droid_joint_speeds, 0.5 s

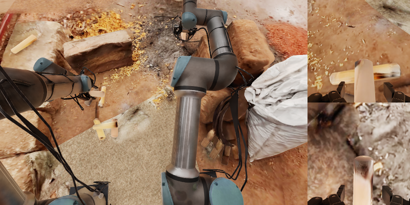R joints 79 -23 27 -105 -95 1, 931 -326 148, 16 -12 -98, 23 97 -9, 69. L joints 93 -54 107 -142 -120 -77, 579 276 46, 0 -50 -87, -98 15 -9, 71. Camera 83 2 841, 45 -9 -89, -10 -99 5

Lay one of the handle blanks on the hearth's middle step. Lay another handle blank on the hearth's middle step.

[0.00, -0.01, 0.02, -0.01, 0.00, 0.00, 0.66, 0.00, 0.00, 0.00, 0.00, 0.00, 0.00, 0.65]
